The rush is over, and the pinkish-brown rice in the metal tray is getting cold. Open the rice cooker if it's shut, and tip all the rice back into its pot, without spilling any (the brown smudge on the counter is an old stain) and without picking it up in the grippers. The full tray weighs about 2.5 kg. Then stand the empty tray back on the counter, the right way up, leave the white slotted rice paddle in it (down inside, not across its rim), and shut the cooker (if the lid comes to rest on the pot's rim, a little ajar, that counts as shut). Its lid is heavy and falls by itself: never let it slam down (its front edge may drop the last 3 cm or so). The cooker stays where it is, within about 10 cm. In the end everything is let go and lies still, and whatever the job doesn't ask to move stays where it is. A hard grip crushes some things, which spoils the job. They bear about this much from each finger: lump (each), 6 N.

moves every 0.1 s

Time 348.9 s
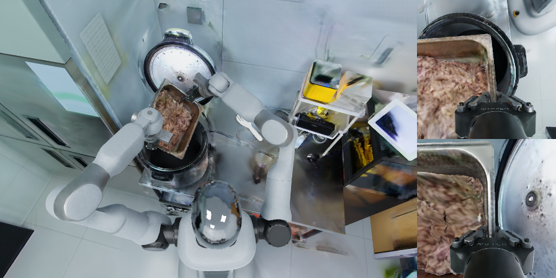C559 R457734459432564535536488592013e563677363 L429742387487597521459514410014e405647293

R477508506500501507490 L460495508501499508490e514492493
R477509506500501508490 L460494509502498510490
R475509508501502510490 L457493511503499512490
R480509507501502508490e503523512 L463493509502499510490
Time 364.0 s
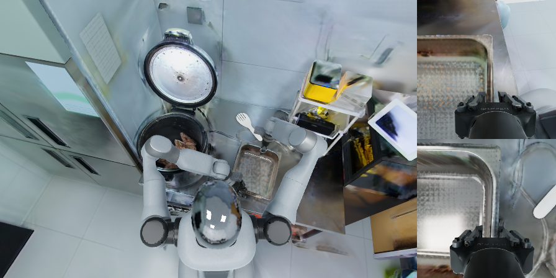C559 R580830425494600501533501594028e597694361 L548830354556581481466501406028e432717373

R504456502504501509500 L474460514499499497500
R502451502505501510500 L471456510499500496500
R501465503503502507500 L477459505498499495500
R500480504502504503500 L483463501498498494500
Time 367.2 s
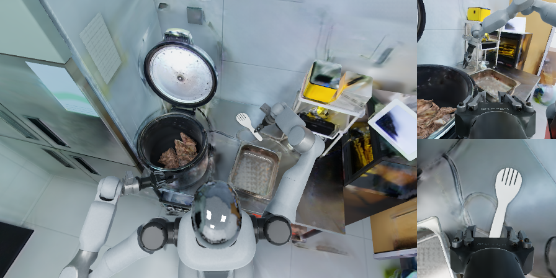C559 R573814460477594526570497572057e594698364 L455761357587534535540490409028e373746245

R497504514502504501505e489505508 L462502503499489498500
R499505514502503500505 L462505503499488499500
R501505514501503501500 L462505503498488500500e515491474
R499505514501504501500 L463506503498489500500e512486478
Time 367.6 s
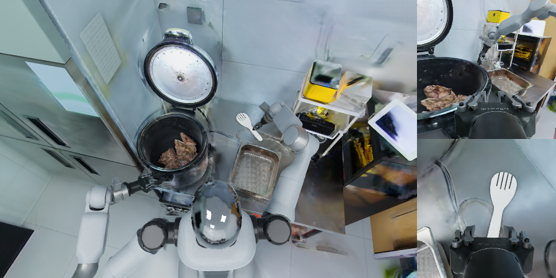C559 R573816465477593529573496568062e591701366 L441762358581534548554488417028e380746234

R498505514502504501500 L462508504498488501500
R497505513502503501500 L463509504498488501500
R498505513502504502500 L464510503498488502500
R498505513502504502500 L463511504498488502500e510488485
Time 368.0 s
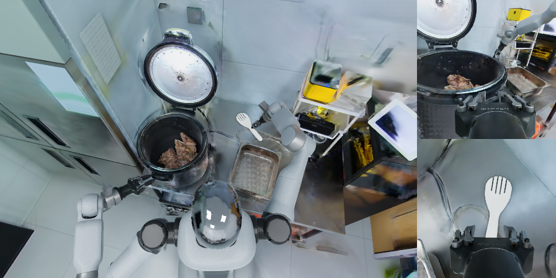C559 R572818470477592532576496565062e590705368 L428765359572536559566487426028e385745228

R498506512501504501500e491510506 L463511504498489502500e508484487
R498507512501504501500e489510507 L463511503497489503500
R500509512501503501500 L462510504497488504500
R502510511501503501500 L464510504498488505500
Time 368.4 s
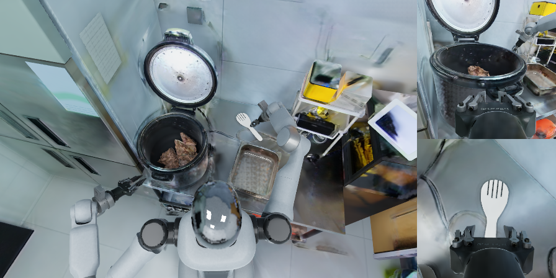C559 R571821475476591535580498560062e586710370 L412770361558542569579489440028e389740223

R500510511502504501500 L464509503498488506500e506486491
R498509510502504501500 L466507502497489506500e504481492
R498509507501503502500 L471506502498491505500
R499506505 L481504501499495503500
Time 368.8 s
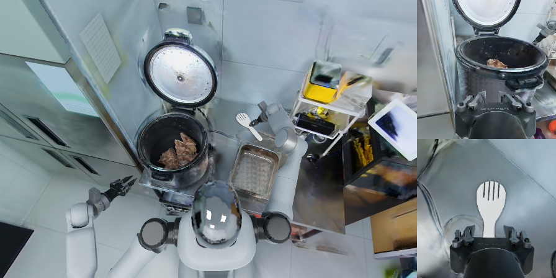C559 R570825478476589538583498556062e585715371 L400773362545548575587494452028e391735220

R500505504 L484502500498496503500
R498505503500501501500 L483500501498495504500e500488498
R498506502 L485499501499495504500e501488497
R499505502500502501500 L489499500499497503500
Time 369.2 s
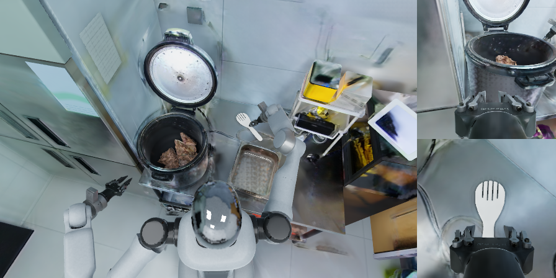C559 R570827479476589538583499555062e585717372 L394773362538552577591497458028e391732220

R499504502 L491499500499498502500
R500503501 L492500500499498502500
R500503501 L493500500499498502500
R499502502 L494500500500498502500
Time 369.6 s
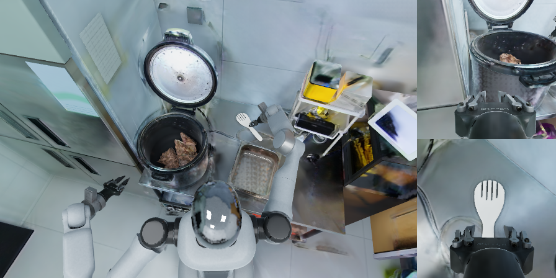C559 R570828480476589539584499554062e584719372 L391773362534553577592499460028e391732219

R498502502e495499502 L495500500
R498501501501501501500e495498502 L495500500499498501500
R501502500 L495500501
R502501500 L498500500
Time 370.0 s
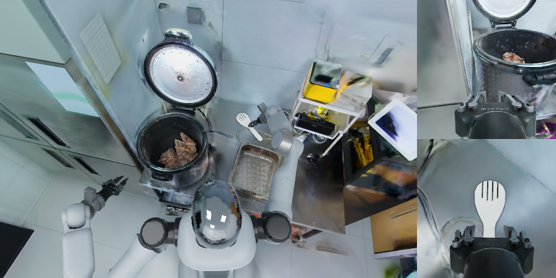C559 R570829480475589539584500554062e583719373 L389773362532554578593500462028e392732219

hold
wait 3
R501513500
R501526500
R501531498
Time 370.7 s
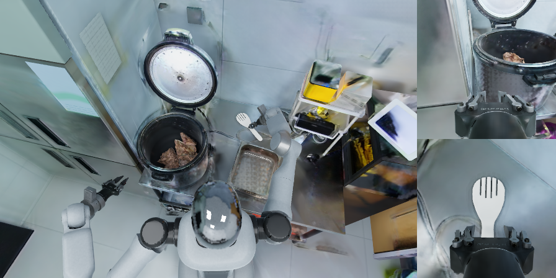C559 R571835480476589540584499554062e582723373 L389773362532555578593500462028e392732219

R499525499
R499515501
R499510501
R499505501
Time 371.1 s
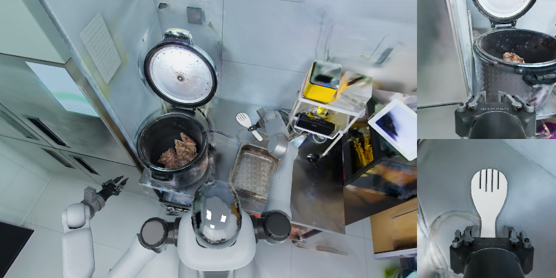C559 R571842480476589539584499554062e581730373 L389773362532555578593500462028e392732219

R498502501
R498500501500500500460
R498500501500500500460
R499500500500500500460
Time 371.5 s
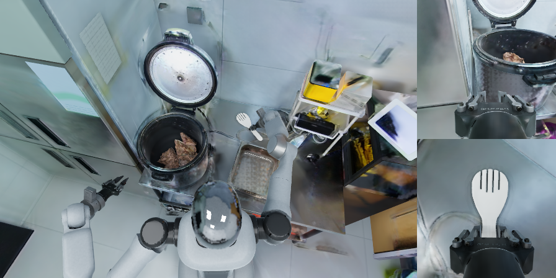C559 R570842480476589540584499554035e580730373 L389773362532555578593500462028e392732219

R500501499500500500466
R500500499500500500466
R500500500499500500466
R500493500
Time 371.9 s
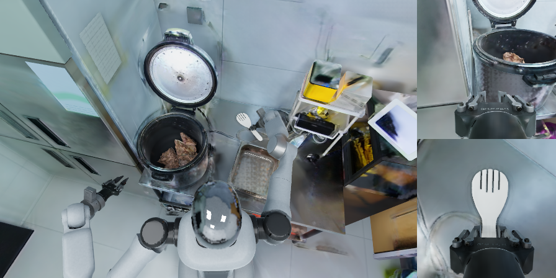C559 R570842480476589539584499554035e581729373 L389773362532555578593500462028e392732219

R500487500
R501473501
R503463501
R502474502
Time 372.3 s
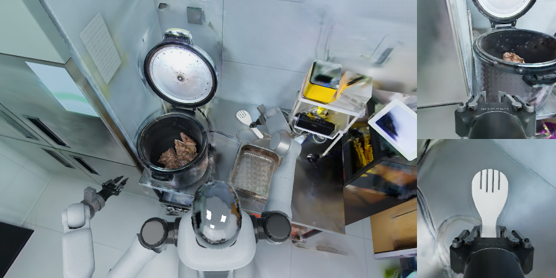C559 R570832480476589539584499554035e582722373 L389773362532555578593500462028e392732219

R501490501
R501502497
R502501499
R502500500
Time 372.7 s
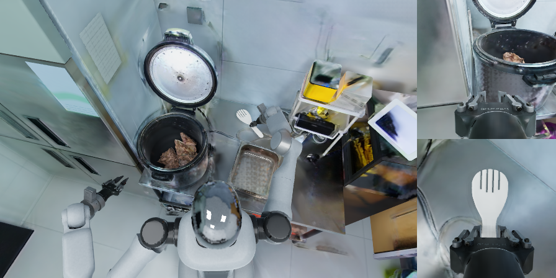C559 R570831480476589539584499554035e582720373 L389773362532555578593500462028e392732219

R502499501
hold
hold
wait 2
R500488497500501500490
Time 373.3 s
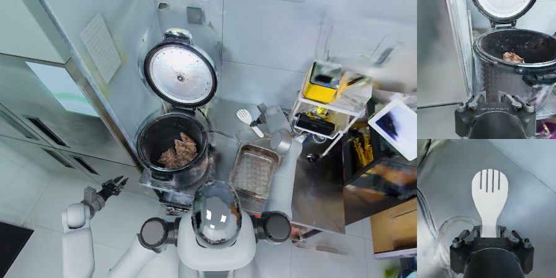C559 R570830479476589539585499553035e583718372 L389773362532555578593500462028e392732219

R500476495500502500490
R498463483501504501490
R497459471501505501490
R492469462500503501490
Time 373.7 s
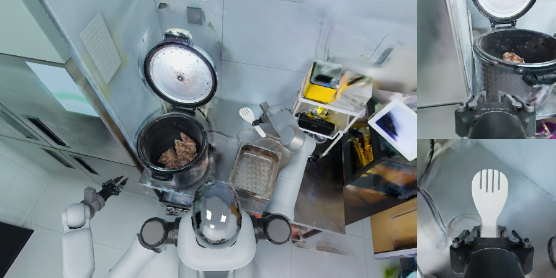C559 R571817472479589541588498548035e590702367 L389773362532555578593500462028e392732219

R490480462499502501490
R492487462499502501490
R495488464500503501490
R495490463500503501490
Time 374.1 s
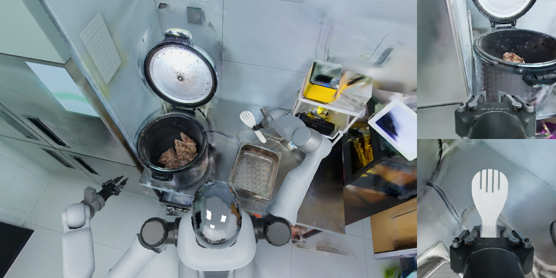C559 R570812458481589542590499544035e597689358 L389773362532555578593500462028e392732219

R495493462500503501490
R495494462e511478479
R494494461500502501490e509479479
R496495462499503500490
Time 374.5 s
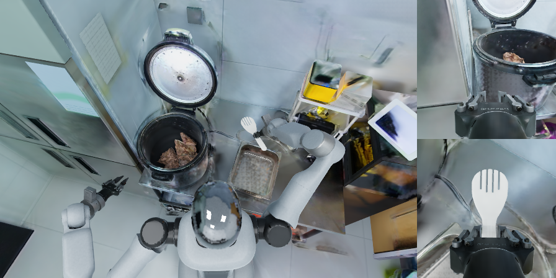C559 R569810443482589543592499540035e603681349 L389773362532555578593500462028e392732219

R495496462499503500490
R494496462500502500490
R494497462500502501490
R495498462500503501490e518494476
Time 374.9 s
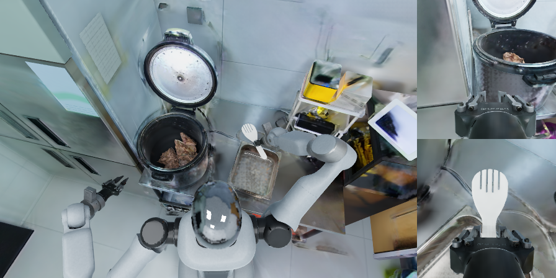C559 R569808428484589543593499536035e608676341 L389773362532555578593500462028e392732219

R496498462e518496476
R494498462500502501490
R495499462500503501490
R495500461500503501490
